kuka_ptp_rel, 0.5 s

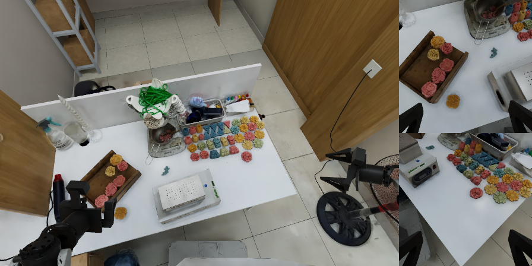R joints 31 -47 -14 102 -18 -4 60, 396 -385 291, 39 73 -57, 88 -47 1, 89. L joints -51 11 23 -140 14 50 14, 273 354 334, 66 -3 -75, -5 -100 0, 89. Torso joints -63. Base. Head 0 60. Camera 160 59 942, 50 0 -87, 0 -100 0

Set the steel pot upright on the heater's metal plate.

R: GRIP(89.0)
L: PTP_REL {A1 4.68, A2 1.91, A3 -4.23, A4 4.40, A5 -0.82, A6 -1.06, A7 -0.03}
L: GRIP(59.9)
